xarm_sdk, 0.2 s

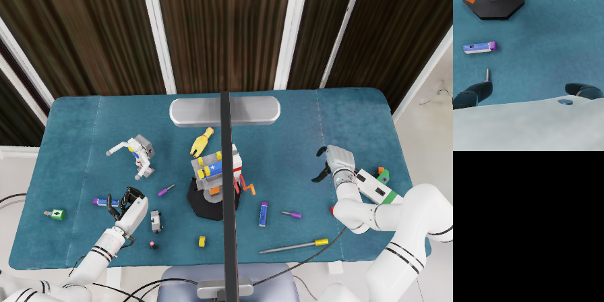R 471 -315 184, 20 54 -82, 95 -32 2, 87, tips -14 78 139, -24 150 150, -24 69 86, -40 74 74, -55 78 62. L 391 288 257, 81 54 -24, 48 -84 -25, 49, tips -11 88 129, 3 131 152, 10 72 83, 28 75 80, 45 79 71. Camera -43 0 1238, 49 -2 -87, -6 -100 -1
right.set_servo_cartesian([470.7, -315.5, 183.6, 178.7, -35.3, 72.2])
right.set_gripper_position(695)
right.move_thumb(-14.1, 77.9, 139.1)
right.move_index(-24.4, 149.6, 149.5)
right.move_middle(-23.9, 68.8, 85.9)
right.move_ring(-39.5, 74.4, 73.5)
right.move_little(-55.4, 77.6, 62.1)
left.set_servo_cartesian([391.4, 288.4, 256.6, -133.6, -69.9, -14.6])
left.set_gripper_position(390)
left.move_thumb(-11.4, 88.4, 128.6)
left.move_index(2.6, 130.9, 151.5)
left.move_middle(10.2, 72.4, 83.3)
left.move_ring(28.4, 75.3, 79.8)
left.move_little(45.0, 79.3, 70.7)

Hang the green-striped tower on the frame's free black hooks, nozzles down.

right.set_servo_cartesian([460.1, -346.0, 175.8, 177.8, -31.4, 68.2])
right.set_gripper_position(737)
right.move_thumb(-14.0, 78.3, 138.9)
right.move_index(-24.5, 149.1, 149.6)
left.set_servo_cartesian([391.4, 288.4, 256.6, -133.7, -70.0, -14.6])
left.set_gripper_position(437)
left.move_thumb(-11.5, 88.7, 128.2)
left.move_index(2.6, 130.3, 151.5)
